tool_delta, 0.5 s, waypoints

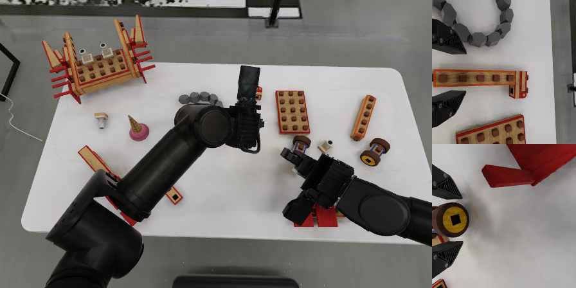R 240 717 258, 0 84 54, -88 -26 40, 65. L 78 672 359, 7 87 49, 99 -1 -12, 57. Camera 740, 0 92 39, 100 0 0

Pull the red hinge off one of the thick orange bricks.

R501499480500500500501 L500510506500500501499
